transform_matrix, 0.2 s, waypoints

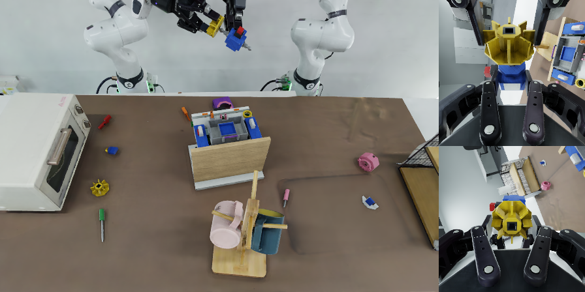R 360 -33 489, 37 86 -34, -37 -20 -91, 56. L 363 27 471, 92 4 -39, -37 -20 -91, 40. Camera 1031 -35 884, -58 3 -81, 1 100 2
right matrix: 0.853 -0.368 0.369 0.360 -0.460 -0.200 0.865 -0.033 -0.244 -0.908 -0.340 0.489; gripper: 0.056
left matrix: 0.110 -0.373 0.921 0.363 -0.980 -0.195 0.038 0.027 0.166 -0.907 -0.387 0.471; gripper: 0.040

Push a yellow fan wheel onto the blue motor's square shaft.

right matrix: 0.853 -0.367 0.370 0.362 -0.462 -0.204 0.863 -0.027 -0.242 -0.907 -0.344 0.483; gripper: 0.016
left matrix: 0.110 -0.373 0.921 0.363 -0.980 -0.196 0.038 0.027 0.166 -0.907 -0.387 0.472; gripper: 0.000
